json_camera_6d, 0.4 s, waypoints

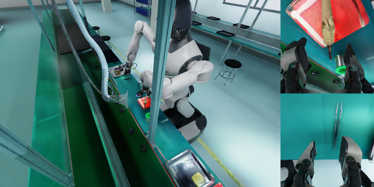R -162 -226 1555, -24 79 56, -46 -60 65, 43. L 51 37 1231, -1 73 68, 98 13 -12, 62. Camera 985, 0 -73 -69
{"right": {"position": [-0.162, -0.226, 1.555], "rotation": [-0.855, 0.101, -0.508, -0.459, -0.604, 0.652], "gripper": 0.043}, "left": {"position": [0.051, 0.037, 1.231], "rotation": [0.180, -0.671, 0.720, 0.984, 0.130, -0.124], "gripper": 0.062}}

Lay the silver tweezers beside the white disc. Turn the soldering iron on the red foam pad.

{"right": {"position": [-0.170, -0.235, 1.564], "rotation": [-0.877, 0.067, -0.476, -0.410, -0.622, 0.667], "gripper": 0.042}, "left": {"position": [0.052, 0.037, 1.232], "rotation": [0.177, -0.675, 0.716, 0.984, 0.127, -0.124], "gripper": 0.062}}
